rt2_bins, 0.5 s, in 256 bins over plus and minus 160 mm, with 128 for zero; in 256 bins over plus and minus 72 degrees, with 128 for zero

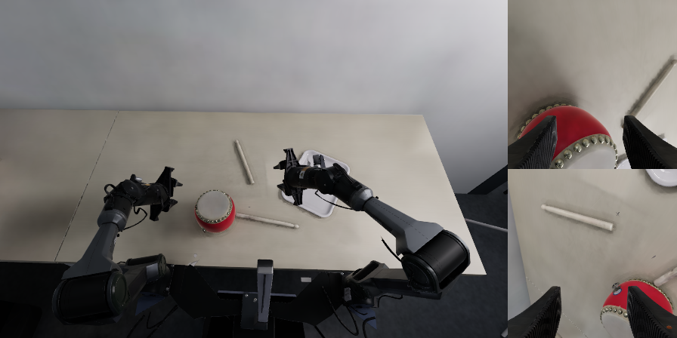R 280 -62 203, 46 50 -73, -75 -22 -62, 50. L 237 273 148, 50 -27 -83, 78 -28 56, 50. Camera -160 -6 917, 54 3 -84, 5 -100 -1

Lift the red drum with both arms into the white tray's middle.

0 117 191 83 130 163 115 119 140 120 116 105 153 138 120
